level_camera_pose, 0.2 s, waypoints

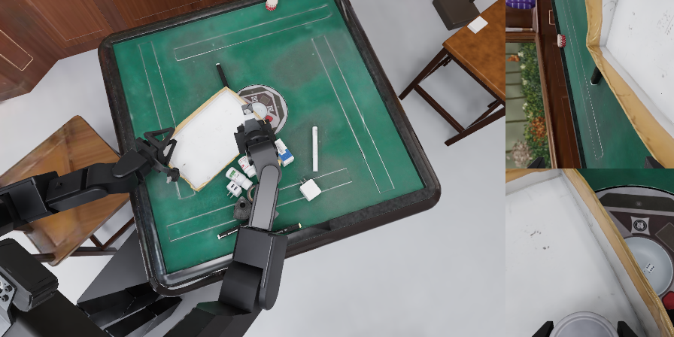R -23 836 355, -22 65 73, 95 -2 30, 30. L -236 799 306, 57 32 76, -11 94 -31, 48. Camera 926, -1 97 26, 100 1 0
R494709339478565573595498530030 L441700327557532576489594469048

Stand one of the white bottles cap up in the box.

R493711339478566572595498530024 L441700326557532576489594469048
